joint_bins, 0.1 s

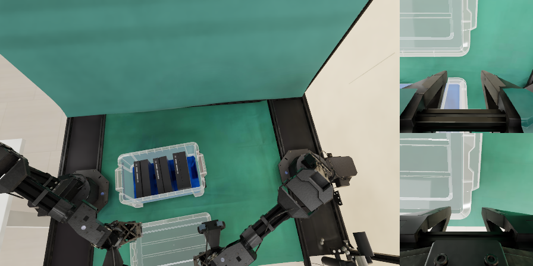R joints 34 34 -13 0 69 118, -275 -49 53, 1 0 -100, 9 -100 0, 41. L joints -38 -12 36 0 67 47, -165 253 123, 1 2 -100, -8 100 2, 41. Camera -181 -14 985, 39 -3 -92, -10 -100 -1

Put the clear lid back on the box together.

128 128 128 128 128 128 149 128 135 134 128 116 128 149
